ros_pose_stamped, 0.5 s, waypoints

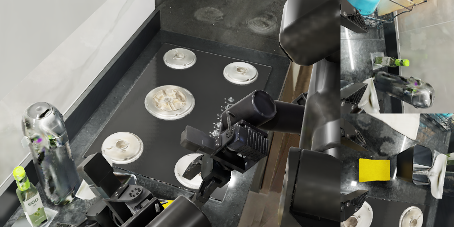R 294 0 108, 52 13 -84, 26 -97 1, 86. L 479 212 238, 80 -16 -58, -19 -98 0, 103. Camera 101 632 1019, 25 -68 -69, -94 -34 0
right_pose: {position: {x: 0.2937, y: 0.0003, z: 0.1083}, orientation: {x: -0.951, y: -0.128, z: -0.279, w: 0.033}}
right_gripper: {position: 0.0856}
left_pose: {position: {x: 0.4794, y: 0.2124, z: 0.2382}, orientation: {x: 0.885, y: -0.086, z: 0.455, w: 0.044}}
left_gripper: {position: 0.1030}

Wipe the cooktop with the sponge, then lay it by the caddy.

right_pose: {position: {x: 0.2932, y: 0.0004, z: 0.1168}, orientation: {x: -0.951, y: -0.125, z: -0.282, w: 0.036}}
right_gripper: {position: 0.0864}
